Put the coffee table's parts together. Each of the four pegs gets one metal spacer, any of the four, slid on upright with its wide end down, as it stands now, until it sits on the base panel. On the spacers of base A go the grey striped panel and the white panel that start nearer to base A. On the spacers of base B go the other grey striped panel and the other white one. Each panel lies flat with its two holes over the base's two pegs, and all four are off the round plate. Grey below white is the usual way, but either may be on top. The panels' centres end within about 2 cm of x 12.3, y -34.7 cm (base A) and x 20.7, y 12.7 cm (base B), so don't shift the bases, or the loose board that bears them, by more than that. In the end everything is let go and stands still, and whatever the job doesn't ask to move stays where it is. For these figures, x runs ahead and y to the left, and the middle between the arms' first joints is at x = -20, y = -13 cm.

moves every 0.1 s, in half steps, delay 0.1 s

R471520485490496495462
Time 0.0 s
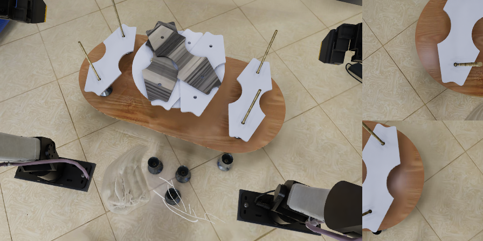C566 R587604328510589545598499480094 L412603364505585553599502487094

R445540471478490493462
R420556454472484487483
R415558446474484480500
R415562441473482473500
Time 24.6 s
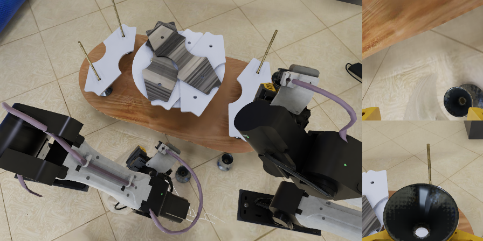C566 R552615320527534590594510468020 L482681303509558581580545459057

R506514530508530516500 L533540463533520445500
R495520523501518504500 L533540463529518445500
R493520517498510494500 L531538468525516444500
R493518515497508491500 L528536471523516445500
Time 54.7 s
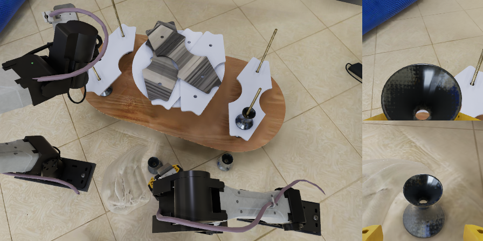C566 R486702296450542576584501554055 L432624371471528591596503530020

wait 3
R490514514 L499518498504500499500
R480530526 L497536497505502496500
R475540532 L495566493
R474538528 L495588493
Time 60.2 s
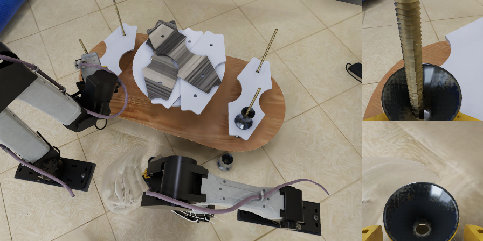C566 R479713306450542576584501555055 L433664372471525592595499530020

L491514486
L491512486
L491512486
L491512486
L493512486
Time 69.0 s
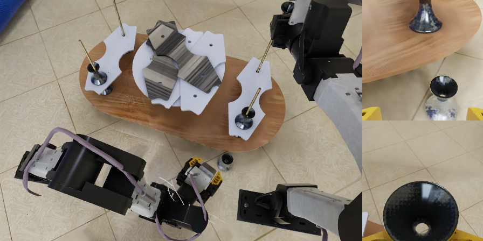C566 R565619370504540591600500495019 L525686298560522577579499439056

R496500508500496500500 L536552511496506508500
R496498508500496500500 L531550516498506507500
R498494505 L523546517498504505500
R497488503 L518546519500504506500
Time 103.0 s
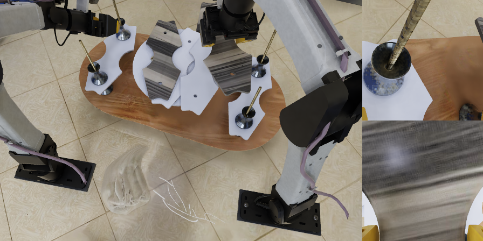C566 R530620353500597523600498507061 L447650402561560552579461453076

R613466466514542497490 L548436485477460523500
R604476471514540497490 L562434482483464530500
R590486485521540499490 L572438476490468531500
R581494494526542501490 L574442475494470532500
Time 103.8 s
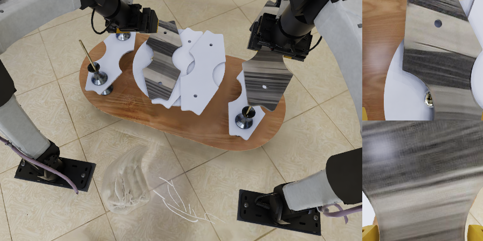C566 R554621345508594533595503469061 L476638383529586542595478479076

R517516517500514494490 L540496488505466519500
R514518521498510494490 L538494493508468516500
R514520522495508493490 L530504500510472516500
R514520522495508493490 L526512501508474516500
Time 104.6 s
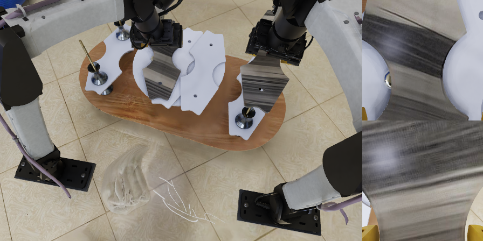C566 R554625346509596528594501466061 L486644376510590542599492494076

R514498514504508494490 L496514518505492509500
R514498514504508494490 L498506518506492506500
R514498514504508494490 L498498518508494504500
R513498512502506495490 L497496516508494504500
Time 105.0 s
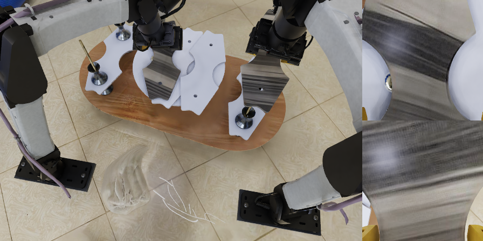C566 R555625347511595529594500465061 L486646377508591541600494495076

R510498509 L497496516508494504500
R507494508 L497496516508494504500
R505492507 L497496516508494504500
R502492506 L497496516508494504500
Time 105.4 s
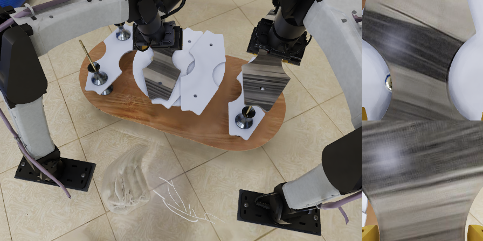C566 R556626347512595528593498464061 L486646377507591541600494496076

R502492506 L499498515506496504500
R502492506 L502498510
R502492506 L502500506
R502492506
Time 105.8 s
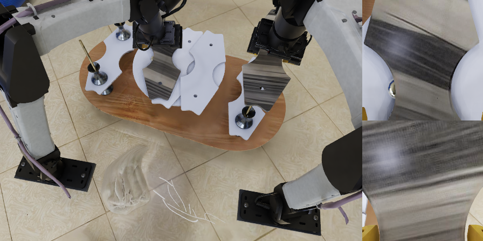C566 R556626347512595528593498464061 L485646379505590544600496497076

R502492506
R500492506
R500492506
R500492506
R499492504
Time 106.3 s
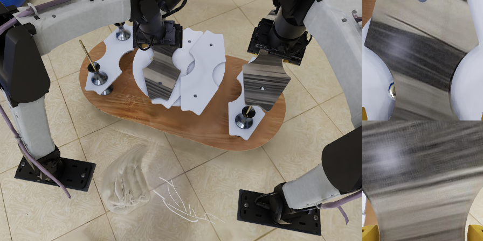C566 R556626347513595528593498463061 L486646379505590544600496497076

R499490504
R499490504
R498492505
R498490505
R499490504
R499490504
R498490505
R498490505
R498492505
R498494505
R498494505
R499494504
R499496503
R499496503
R499496503
R498496501
R498496501
R499496503
R499496503
R498496501
R499496503
R498496501
R498496501
R499496503
R498496501
R498496501
R499496503
R499496503
R498496501
R498496501
R499496503
R499496503
R499496503
R499496503
R498496501
R499500503500502500490
R497506503498502501490
R498510505496500499490
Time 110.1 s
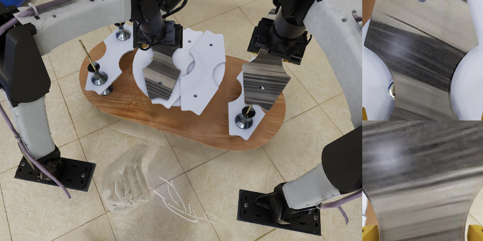C566 R556626348513595528593498463061 L486646379505590544600496497076

R498512505
R498510505496500499490
R497510503
R498512505496500499490
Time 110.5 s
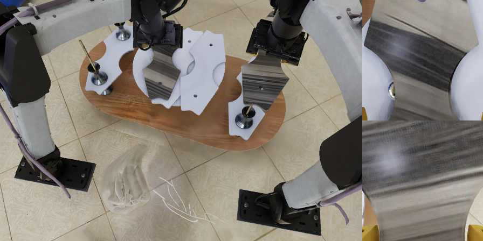C566 R556629349514596525593497463061 L486646379505590544600496497076

R498512505
R497508503
hold
hold
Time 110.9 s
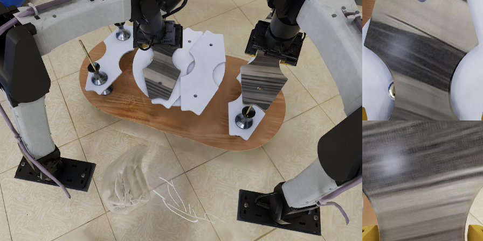C566 R556630349514596524593496463061 L486646379505590544600496497076

hold
R497520497 L500518500497500503500
R496538495504498501490 L500538500496500506500
R498562490 L500550500492500507500
R498564488 L500554500493500509500
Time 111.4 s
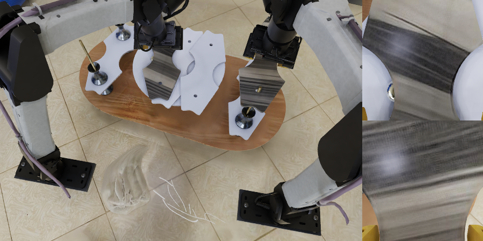C566 R556635350514596524593496463061 L486648379503591542600498497076

R498558488 L497550499492500507500
R498556488 L497546497494500506500
R498532488 L497532497495500504500
R498526488 L494532496496500506500
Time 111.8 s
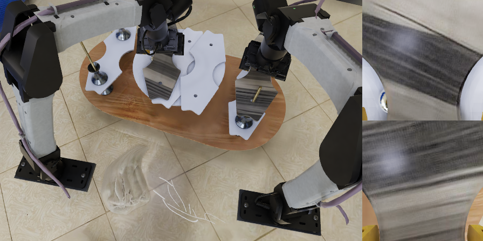C566 R556648349514596525593496463061 L486655379500592539600501497076

R497526492 L494534494494500506500
R498522488 L494530494496500506500
R498520488 L494522496
R497520491 L494516496
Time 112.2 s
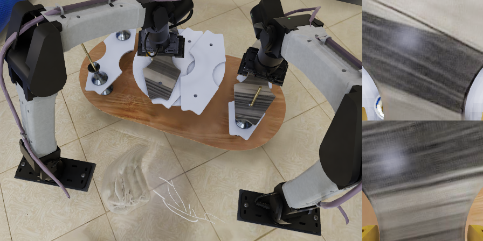C566 R556652350514596526593497463061 L486657379498593538600503497076

R497518491 L494514496
R498518488 L494514496
R498518490 L494514496
R498520490 L494514496
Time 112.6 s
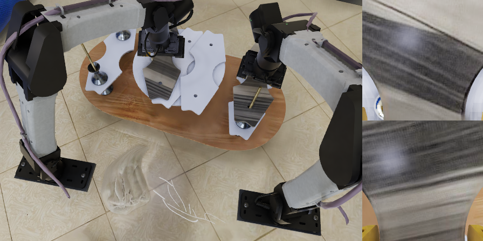C566 R556655350514595527593497463061 L486657379498593538600503497076

R498516490 L494514496
R498516490 L494514494
R498518490 L496512495
R498518490 L497506497
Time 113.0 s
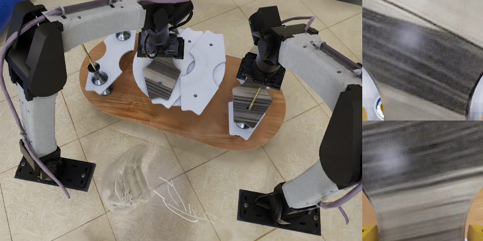C566 R556657350513595527593498463061 L485659379498593537600504497076

R498516490 L499504498
R498512490 L499504498
R498510490 L499504498
R498510490 L499504498
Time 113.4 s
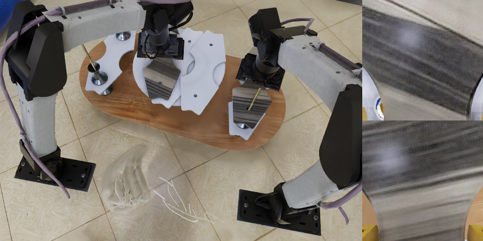C566 R556657350513595527593498463061 L485659379498593537600504497076

R498510490
R498510490
R498510490
R498510490
R498510490
R497508492
R497504497
R497502497
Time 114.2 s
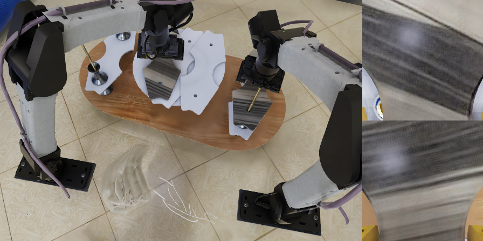C566 R556658349514596526593497463061 L485659379497593537600504497076

hold
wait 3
R497500499500500500516 L500500500500500500491
R498500501500500500516 L500500500498500501491
R500500500500500500511 L500500500498500501482
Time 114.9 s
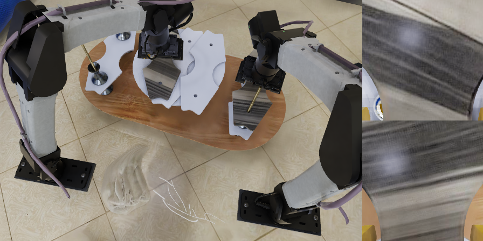C566 R556658348514596526593497463075 L485659379497593537600504497068

L500498500500500500482
L500496500499500498482
L500496500499500498491
L500496500499500498491
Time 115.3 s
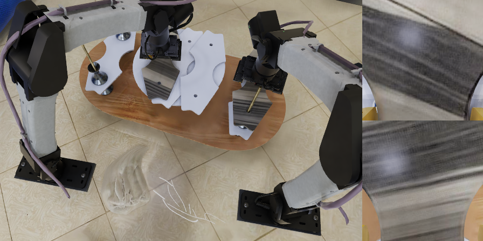C566 R556658348514596526593497463075 L485660379497593537600504497061

L500496500499500498491
L500496500
L500496500
L500496500
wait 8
L502496499
hold
hold
hold
hold
hold
hold
hold
R500472500 L500474500
R500446500 L500452500
R498410507 L494424506
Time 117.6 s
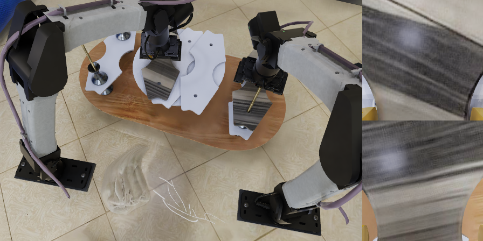C566 R557658345515597521593494463075 L484659376496594533600506497061

R494380525511500502500 L492402518506502494490
R494368525514500503500 L468386524507506491490
R495366523516500503500 L443376531507510491490
R494366519514500503500 L422370532510516492490
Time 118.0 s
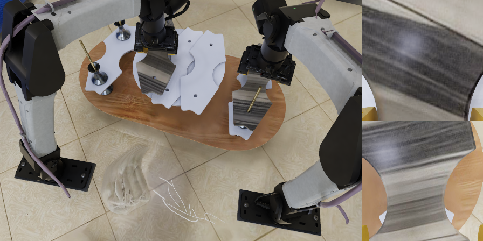C566 R556642347515597520593493463075 L480647377497595530600505495061

R495368517514500503500 L415372531511522494490
R468404529517498505500 L411380526511526496490
R441446536515494507500 L408388522511530496490
R415494537512494509500 L406402521511530496490
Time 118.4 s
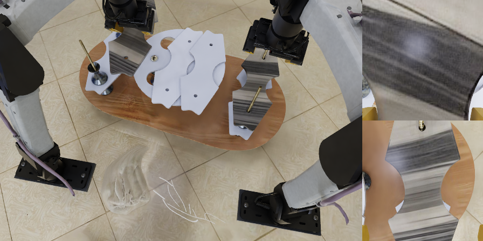C566 R554626349513595527593497464075 L467632379501595530599503489061

R407516538512494510500 L404412522512530498490
R405522538513496512500 L412434527516530496490
R410532528510498509500 L418452532518528498490
R418544521505500509500 L434474536523524498490
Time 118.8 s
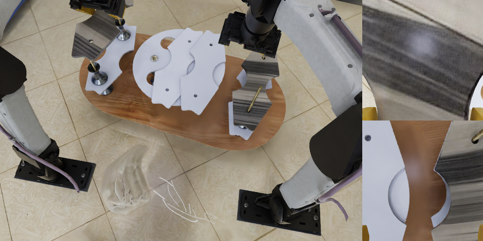C566 R538629357506593537595506470075 L449619384507594534597501477061

R424546519503502508500 L445494537522522501490
R438540516503502508500 L464516530515514501490
R443538514504502505500 L475528524510508498490
R451536511503504503500 L486530516502506499490
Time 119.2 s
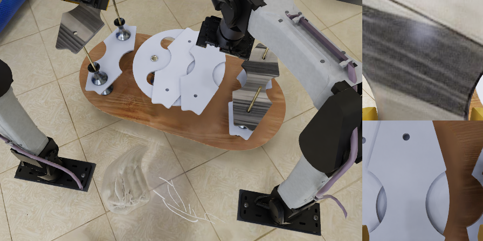C566 R526635361500591541595512471075 L443621390511590543596502471061

R457536509501504504500 L491526510496504501490
R467538508 L495522510497502503490
R474540505496502499500 L496528512495500504490
R484542502492502496500 L495534515493500505490
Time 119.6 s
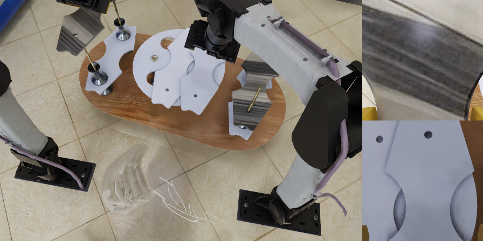C566 R520639362499591542595515471075 L442623390512590542595501470061

R490542502492502495500 L495540515491500505490
R494538500492502495500 L495534515493500505490
R494534500494500494500 L493524511
R496524499 L493518511
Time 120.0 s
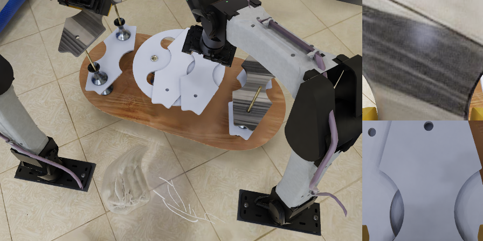C566 R519645363501592539595512470075 L442626391512591539595501470061

R496516499 L493518511
R495512498 L493518511
R495510498 L493518511
R495510498 L493518509
R495510498 L493518509
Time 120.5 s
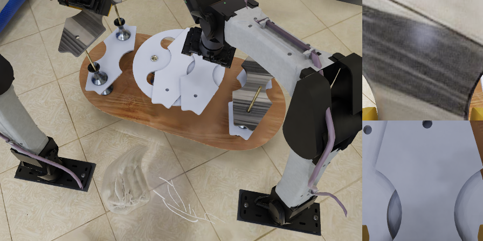C566 R519645363501592538595511470075 L442626391512591539595501470061

R495510498 L494516506
R495510498 L494512506
R495510498 L494512506
R495510498 L494512506
R496510499 L495512508
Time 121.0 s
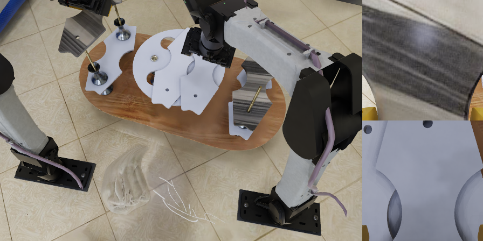C566 R519646362502592538595511470075 L442627391511591539595501469061

R498506501 L494512506
L496510506
L496506506
L496506506
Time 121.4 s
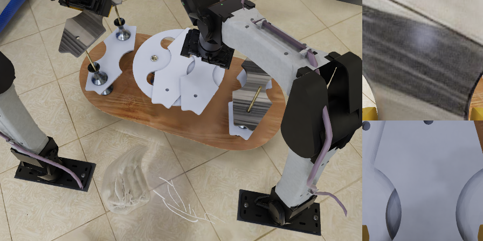C566 R519647362502593537595510470075 L442628392511592538595501469061

L496506506
L498506505
L496506506
L497506503
L497504503
L497504503
L496504501
L497504503
L497504503
L496504501
L496504501
L496504501
L495506504
L495508504
L494508502
L496506501
L496504501
hold
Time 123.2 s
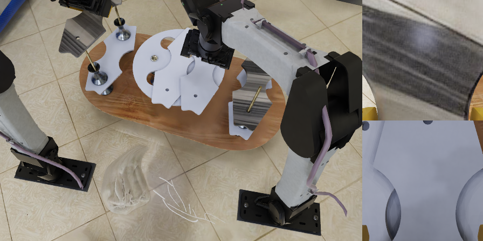C566 R519647362502593538595510470075 L442628392511592538595501470061

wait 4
L501508502496498501490
L501514502
L501516504494498502490
L501514502
L501514504496500501490
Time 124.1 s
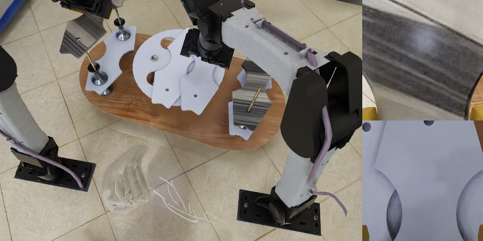C566 R519646363502593538595510470075 L442631393510593536595501470061

L501514502496500501490
L501516502494498502490
L501516502
L501510502
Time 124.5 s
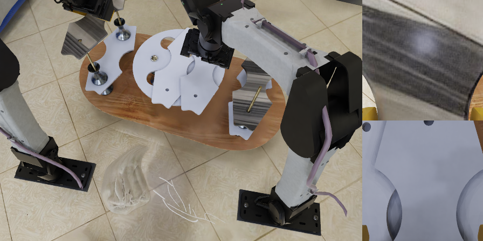C566 R519646363502593538595510470075 L442634393509594533595501470061

hold
hold
hold
R500520500496500499500 L501518497502500499490
R497538499491500499500 L501534496508500499490
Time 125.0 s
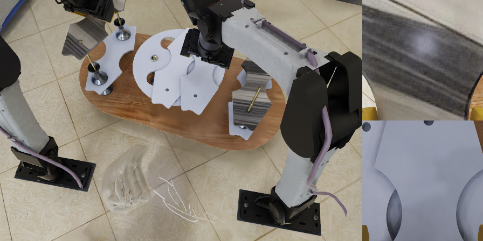C566 R519647363502593538595510470075 L442636394509594533595501470061

R497550499489500498500 L500548494506500500490
R497552499489500500500 L499536492508500499490
R497546499489500500500 L500524494508500499490
R500542494489500500500 L499520492508500499490
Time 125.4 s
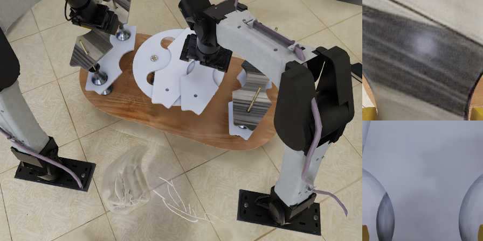C566 R518653363505594533595506470075 L442649393509594533595501469061

R502542493489500500500 L500516494508500499490
R500536494492500501500 L500512494506500500490
R500528494492500501500 L501494497506500500490
R502522493494500502500 L502492499508500499490
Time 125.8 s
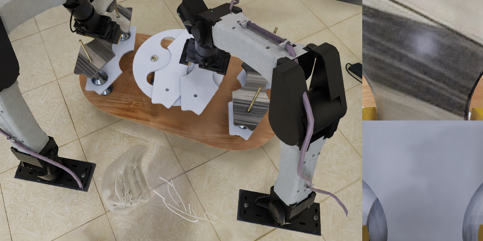C566 R518657363506595530595503470075 L441656393509594533595501469061

R502516493 L503494501508500499490
R502512493 L503494497
R502512493 L501492497
R502512493 L504492499506500500490
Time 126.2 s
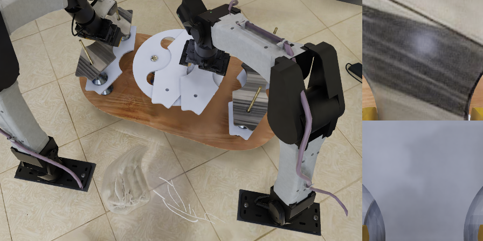C566 R518658363506595530595503470075 L441658393509594534595501469061

R503512490 L504494499
R505512490 L504494499
R504508492 L502496499
R503504497 L502494499
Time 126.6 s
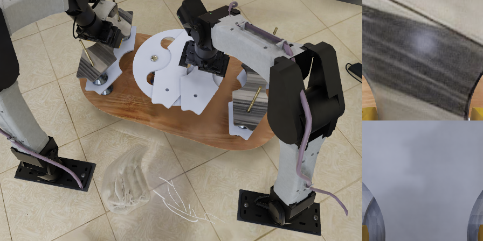C566 R518659362505596529595504470076 L442660393510593535595502470061

R503504497 L502492495
R503504497 L502492495
R503504497 L502492495
R505504496 L502492495
R505504496 L502492495
R503502497 L502492495
L501492496
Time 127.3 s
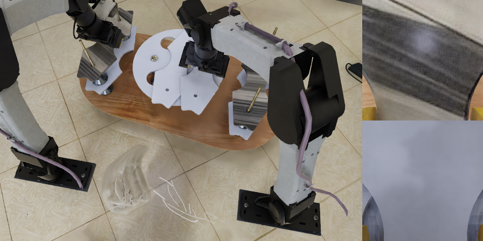C566 R518659362505596528595504470076 L441660393510593535595502470061

L499492496
L501492497
L502492499
L502492499
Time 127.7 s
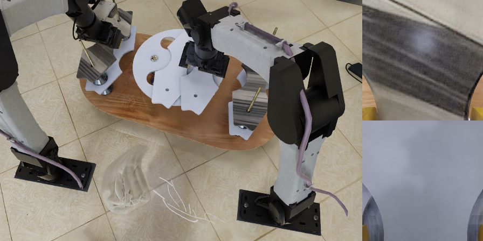C566 R518659362505596528595504470076 L441660393509593536595502470061

L502492499
L502492499
L502492499
L503492501
L503492501
L503494501
L503494501
L503492501
L503492501
L503494501
L503494501
L503492501
L503494501
L503494501
R500498500500500500491 L503494501502500499516
R500498500500500500491 L503492501502500499516
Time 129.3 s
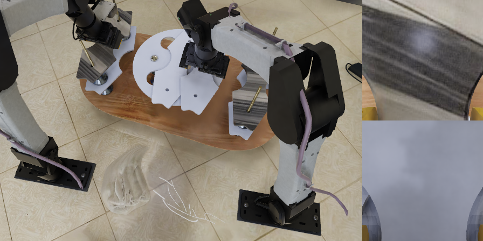C566 R518660362505596528595503470072 L441660393509593536595502470065

R500498500500500500482 L503492501502500499511
R500498500500500500482 L504492501
R500498500500500500482 L504492501
R500498500500500500491 L504494501
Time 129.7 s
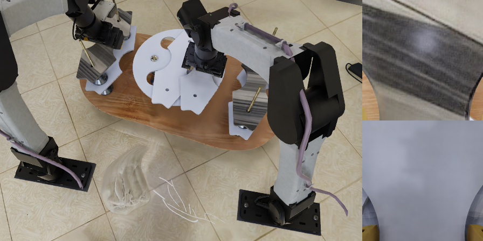C566 R518660362505596528595503470061 L441660393508593536596503471076

R500498500500500500491 L504494501
R501498502500500500491 L504494501
L504494501
L504494501
L504494501
L504496501
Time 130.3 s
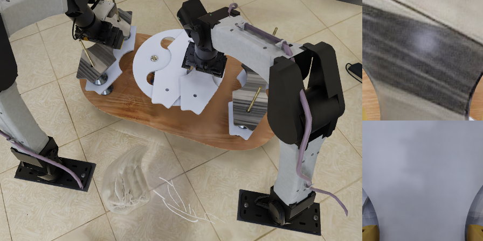C566 R518660362505596528595503470061 L441659393508593536596503471076

L504498501
L503498501
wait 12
R499476503 L503470501
R501454502 L503440501
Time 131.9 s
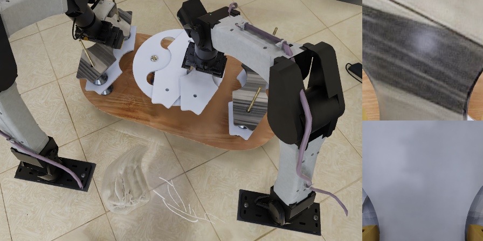C566 R518659361506596526595503470061 L441659392508593535596503471076

R504428501501496497490 L503404509
R511414496502492493490 L505384515508500497500
R524396489501488491490 L505378515509500497500
R534384483501486491490 L505380513508500497500
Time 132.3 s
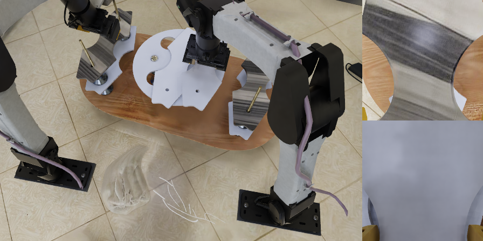C566 R520647359508597522596498473061 L441643392508594534596503470076

R546372481507486495490 L517394507508500497500
R553364483511488500490 L531408504508502497500
R563366475513490502490 L562458490
R566374472514490503490 L588498483501502497500
